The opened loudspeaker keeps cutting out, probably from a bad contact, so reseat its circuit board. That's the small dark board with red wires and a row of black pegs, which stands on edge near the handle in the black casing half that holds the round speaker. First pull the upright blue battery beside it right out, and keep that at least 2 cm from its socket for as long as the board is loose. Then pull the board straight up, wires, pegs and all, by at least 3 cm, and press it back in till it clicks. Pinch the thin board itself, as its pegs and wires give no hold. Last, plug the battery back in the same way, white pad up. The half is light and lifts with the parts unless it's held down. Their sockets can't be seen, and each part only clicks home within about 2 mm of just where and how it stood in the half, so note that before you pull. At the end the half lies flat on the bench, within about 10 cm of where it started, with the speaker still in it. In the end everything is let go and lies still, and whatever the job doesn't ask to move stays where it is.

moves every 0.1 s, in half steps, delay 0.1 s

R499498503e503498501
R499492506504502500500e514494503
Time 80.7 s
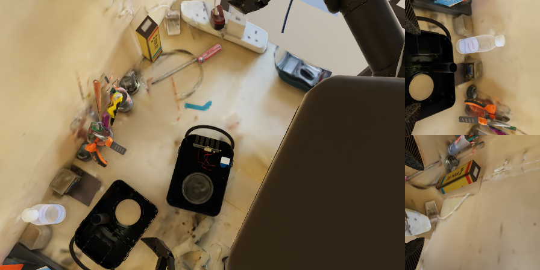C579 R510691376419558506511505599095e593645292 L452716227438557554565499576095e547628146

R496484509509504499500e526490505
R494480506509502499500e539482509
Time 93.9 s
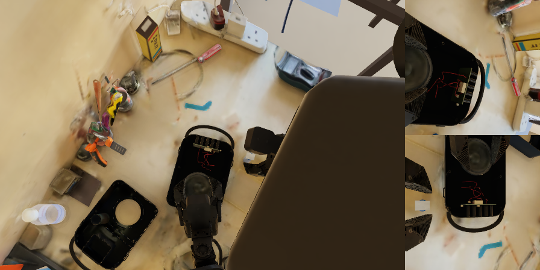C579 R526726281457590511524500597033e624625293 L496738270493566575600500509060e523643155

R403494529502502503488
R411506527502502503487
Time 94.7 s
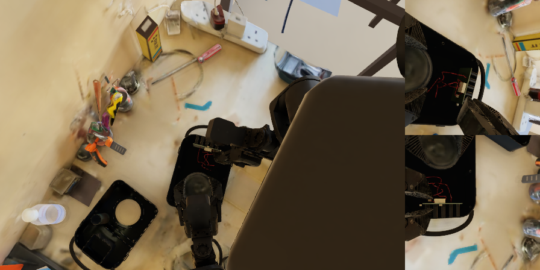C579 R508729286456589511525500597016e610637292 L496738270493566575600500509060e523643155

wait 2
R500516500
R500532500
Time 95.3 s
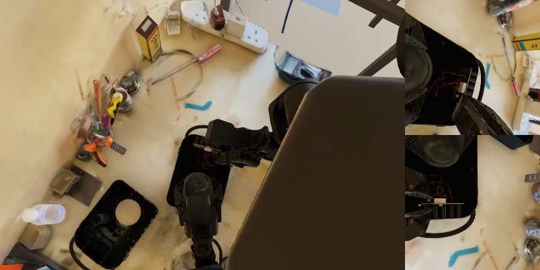C579 R508733286456589512525500597016e609638292 L496738270493566575600500509060e523643155

R500510500500500500484
R500502500500500500484
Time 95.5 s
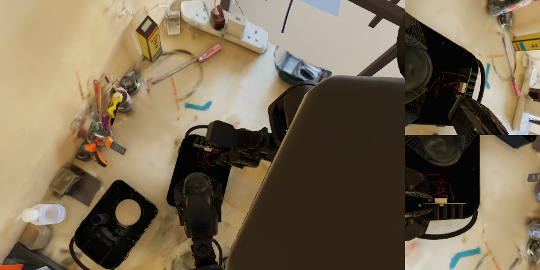C579 R508735286456589512525500597012e609638292 L496738270493566575600500509060e523643155

R500500500500500500491
hold
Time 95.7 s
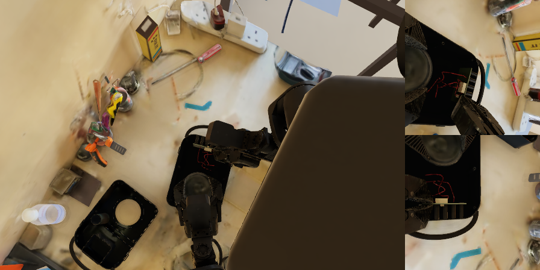C579 R508735286456589511525500597002e609638292 L496738270493566575600500509060e523643155

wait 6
L501502497
R500498500 L501504494
R500496500 L500504496
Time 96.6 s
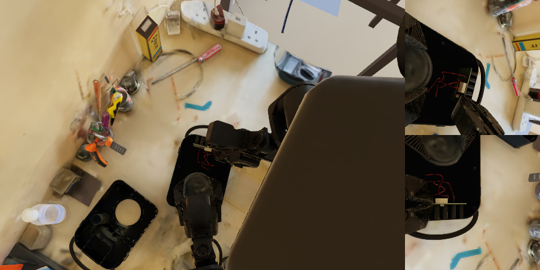C579 R508735286456589511525500597002e609638292 L496738270493566575600500509060e523643155

R500494500 L500504496
R500490500 L501502497
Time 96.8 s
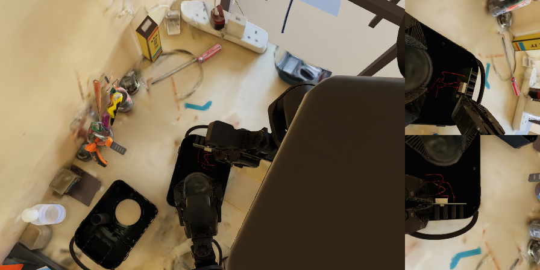C579 R508735286456589511525500597002e609638292 L496738270493566575600500509060e523643155

R500488500 L501502497
R500480500 L500504496
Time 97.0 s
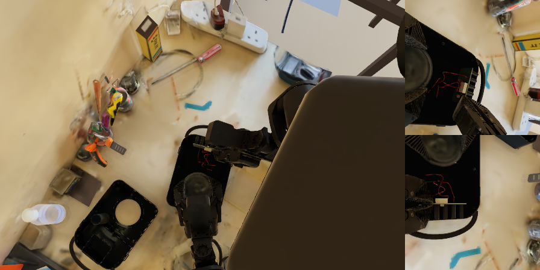C579 R508734286456589512525500597002e609638292 L496738270493566575600500509060e523643155

R503476501 L501504497
R503480501 L501502497
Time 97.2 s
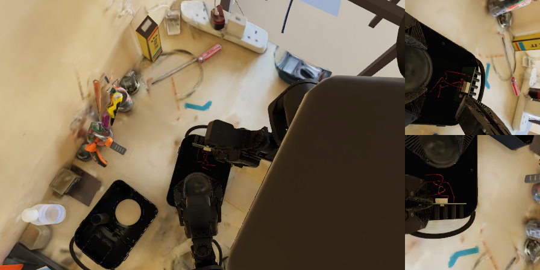C579 R508732286456589512525500597002e609638291 L496738270493566575600500509060e523643155

R503484501
R504486500 L501502497
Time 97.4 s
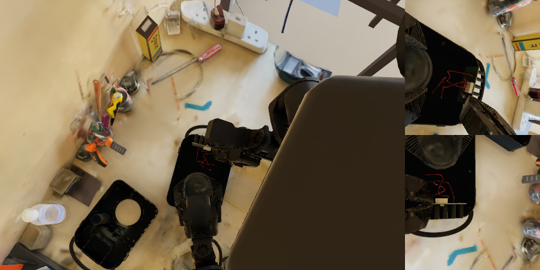C579 R508730286456589512525500597002e610637291 L496738270493566575600500509060e523643155

R503486501 L500500500
R503488501
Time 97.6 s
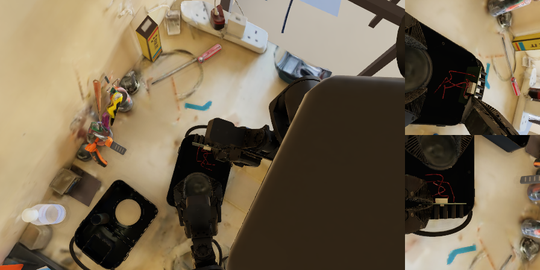C579 R508728286456589512525500597002e610637291 L496738270493566575600500509060e523643155

R503488501
R503488501 L501500502
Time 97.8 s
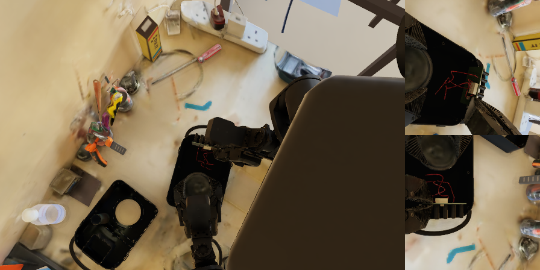C579 R508727286456589512525500597002e610637291 L496738270493566575600500509060e523643155

R503494501
R503498501
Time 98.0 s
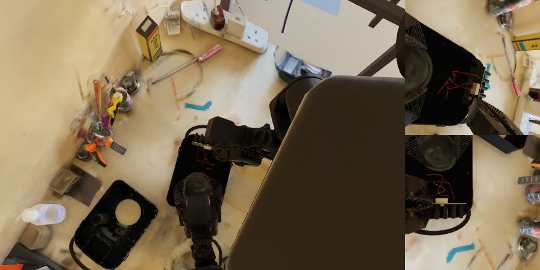C579 R508726286456589512525500597002e610637291 L496738270493566575600500509060e523643155

R504500500
R504500500
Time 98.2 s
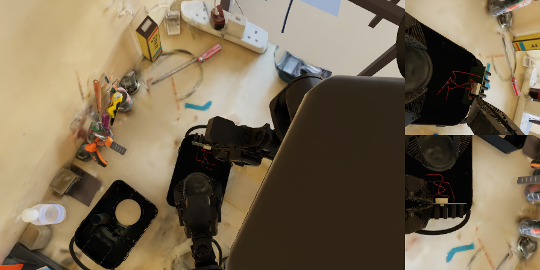C579 R508726286456589512525500597002e611637291 L496738270493566575600500509060e523643155

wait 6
R501514502
R501528502
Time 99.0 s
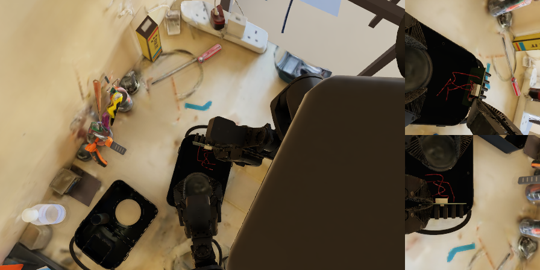C579 R508726286456589512525500597002e611637291 L496738270493566575600500509060e523643155

R503530501
R499524498
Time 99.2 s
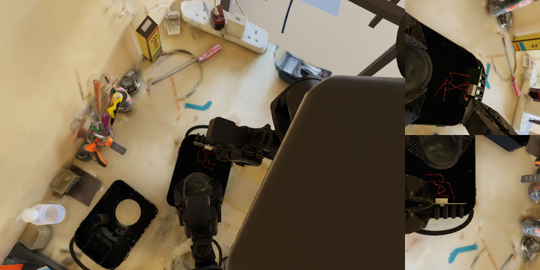C579 R508729286456589512525500597002e610637291 L496738270493566575600500509060e523643155

R497518499
R497514499
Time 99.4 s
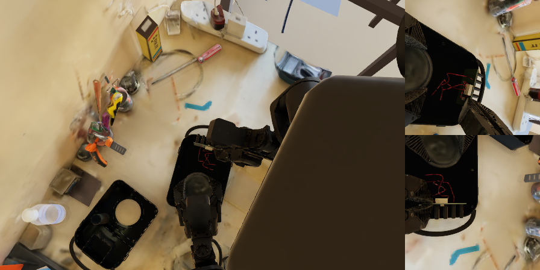C579 R509732286456589512525500597002e610637292 L496738270493566575600500509060e523643155

R497508499
R496502498
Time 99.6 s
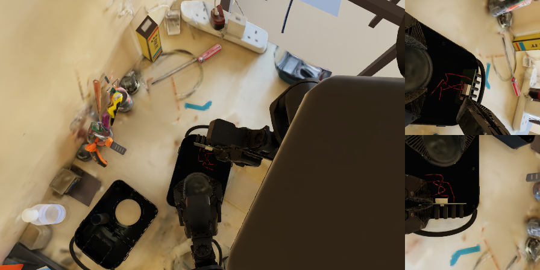C579 R509733286456589512525500597002e610637292 L496738270493566575600500509060e523643155

R496500498
hold
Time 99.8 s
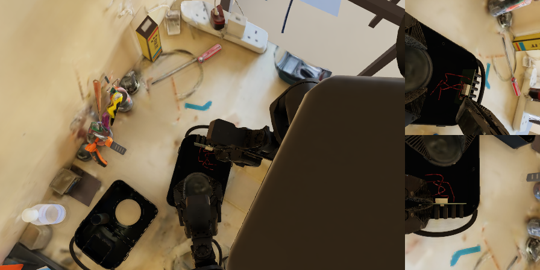C579 R509733286456589512525500597002e610637292 L496738270493566575600500509060e523643155

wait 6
R499502498
R499504498
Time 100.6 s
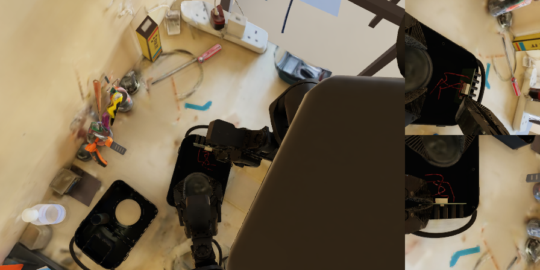C579 R508733286456589512525500597002e609638292 L496738270493566575600500509060e523643155

R499506498
R500506500
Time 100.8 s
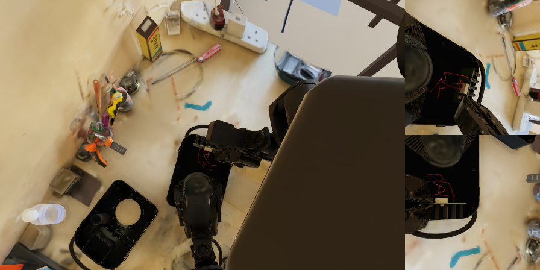C579 R508734286456589512525500597002e609638292 L496738270493566575600500509060e523643155

R500506500
R500508500
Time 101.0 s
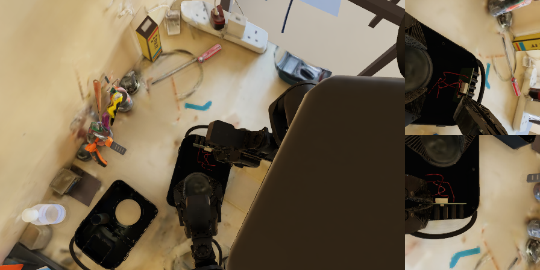C579 R508734286456589512525500597002e609638292 L496738270493566575600500509060e523643155

R502510499
R502512499
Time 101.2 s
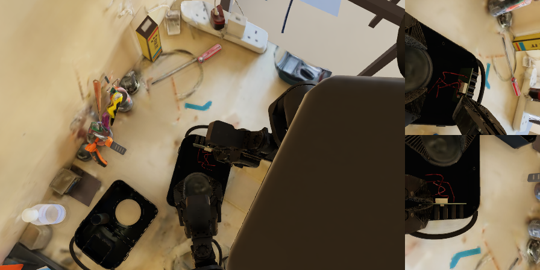C579 R508735286456589512525500597002e609638292 L496738270493566575600500509060e523643155

R502508499
R502504499
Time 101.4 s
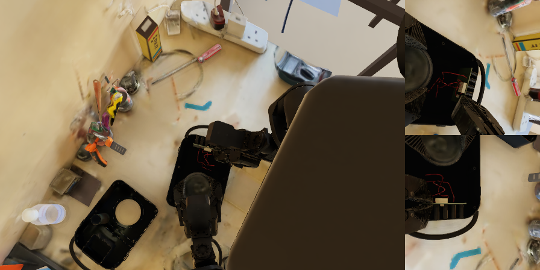C579 R508735286456589512525500597002e609638291 L496738270493566574600500509060e523643155

R502504499
R502504499
R502504499
R502504499
R502504499
R503504498
R503504498
R503504501
R503504501
R503504498
R503504498
R503504498499502498514
R504504500499502498514
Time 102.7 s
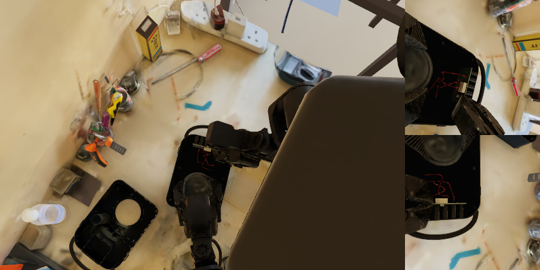C579 R508735286456589512525500597002e609638291 L496738270493566574600500509060e523643155

R503500501500500500511
R501496502500500500505
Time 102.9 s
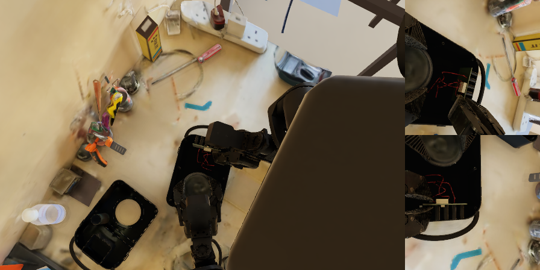C579 R508736286456589512525500597011e608638291 L496738270493566574600500509060e523643155

R503478501
R503462501
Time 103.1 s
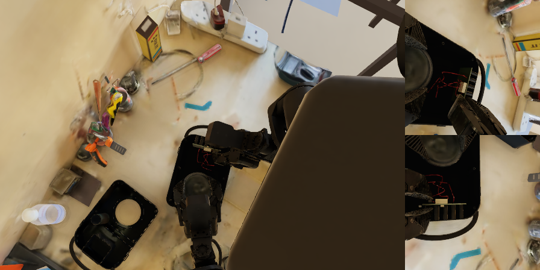C579 R508735286456589512525500597014e609638291 L496738270493566574600501509060e523643155

R520450497500500500505
R540446492500500500505
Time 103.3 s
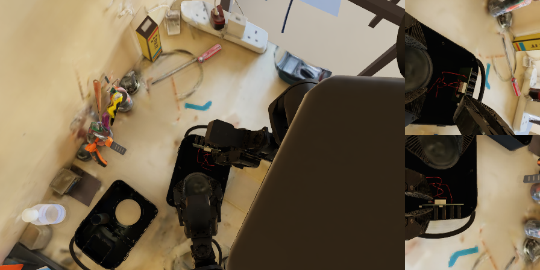C579 R508730286456589512525500597015e610637291 L496738270493566574600501509060e523643155

R572462484499500498513
R592478478501500497511
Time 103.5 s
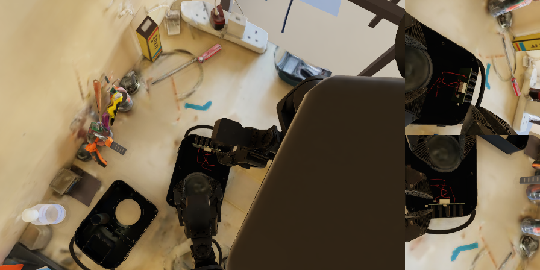C579 R512725285455588512526500597019e615633291 L496738270493566574600501509060e523643155

R595490479501498497515
R582494477498498497510
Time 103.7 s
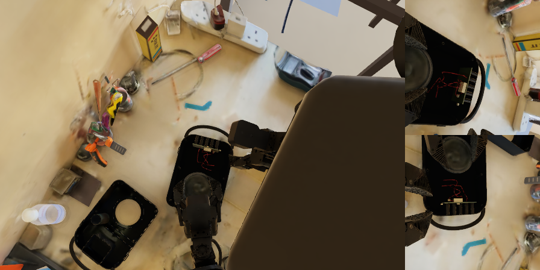C579 R520722283455588512526500597027e621627292 L496738270493566574600501509060e523643155

R552512485500498496506
R525528494
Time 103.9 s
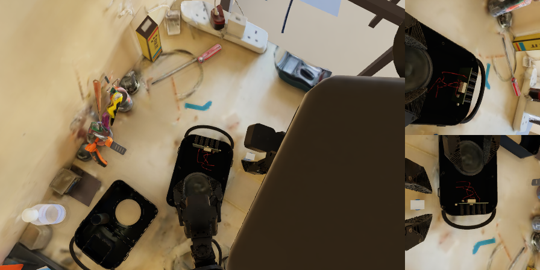C579 R527722281455589512525500597034e626623293 L496738270493566574600501509060e523643155

R508520498
R503506501
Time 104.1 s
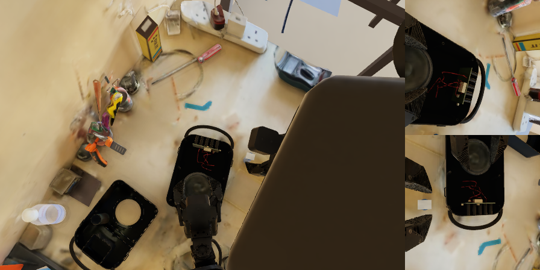C579 R529725281456589512525500597035e626622293 L496738270493566574600501509060e523643155

hold
hold
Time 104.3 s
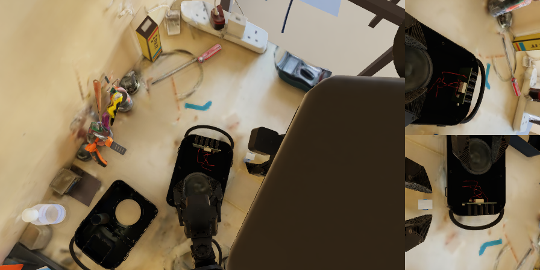C579 R529725281456589512525500597035e626623293 L496738270493566574600501509060e523643155

hold
R501514502
R501528502
R501534502
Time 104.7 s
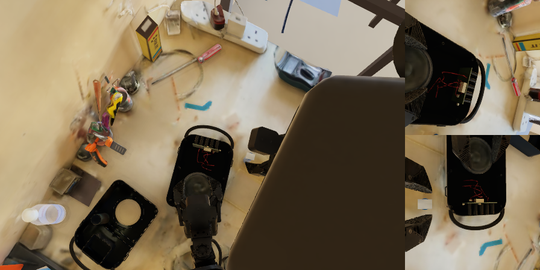C579 R529727281456589512525500597035e625623293 L496738270493566574600501509060e523643155

R500534500
R500524500500500500492
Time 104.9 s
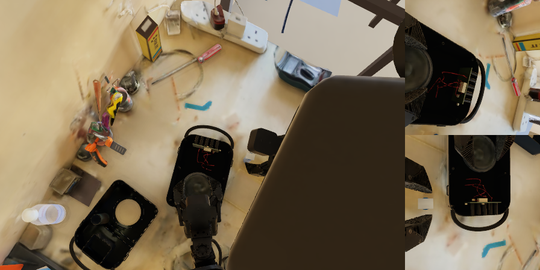C579 R529731281456589512525500597035e625624292 L496738270493566574600501509060e523643155

R500516500500500500492
R500508500500500500467
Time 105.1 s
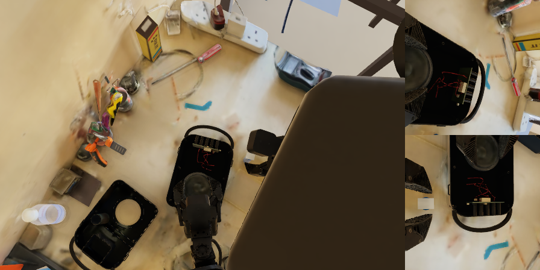C579 R529733281456589512525500597031e624625292 L496738270493566574600501509060e523643155

R500504500500500500470
R499500498500500500481
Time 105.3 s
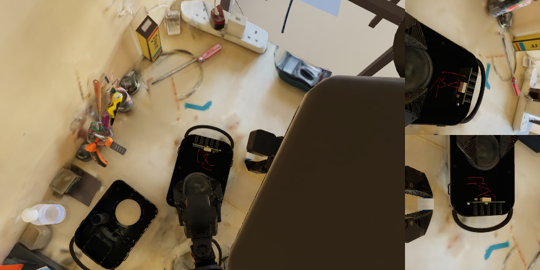C579 R529733281456589512525500597019e624625292 L496738270493566574600501509060e523643155

R500500500500500500482
R500502500500500500482
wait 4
R500476500
R500454500
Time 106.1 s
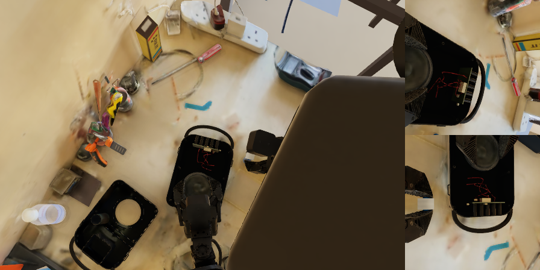C579 R529732281456589512525499597019e624625292 L496738270493566574600501509060e523643155

R497432499
R497422499
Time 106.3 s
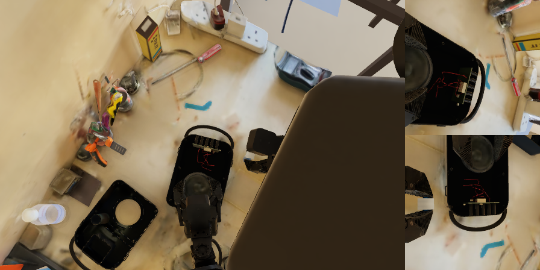C579 R528727281456589512525499597019e625624292 L496738270493566574600501509060e523643155

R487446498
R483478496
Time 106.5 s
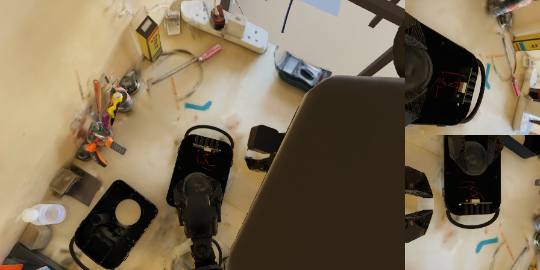C579 R528720281456589512525499597017e626622293 L496738270493566574600501509060e523643155

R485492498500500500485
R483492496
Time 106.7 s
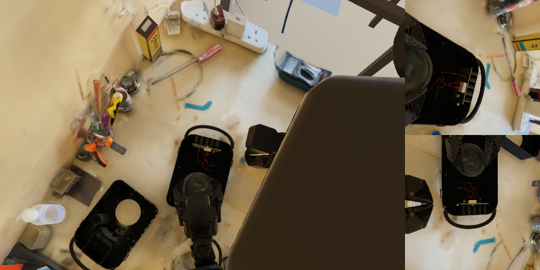C579 R527719281456589512525499597001e626622293 L496738270493566574600501509060e523643155

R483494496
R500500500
